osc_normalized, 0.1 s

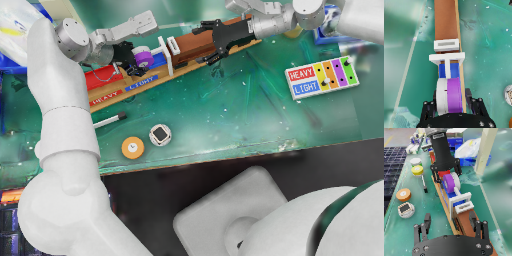R 504 -94 194, 39 82 -42, 90 -43 -1, 70. L 577 45 133, -1 -51 -86, -99 13 -6, 49. Camera 192 124 948, 19 -12 -97, -53 -85 0

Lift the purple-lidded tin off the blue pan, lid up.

[0.000, 0.000, 0.000, 0.000, 0.000, 0.000, -1.00, -0.004, 0.000, -0.002, 0.000, 0.003, -0.009, 0.36]
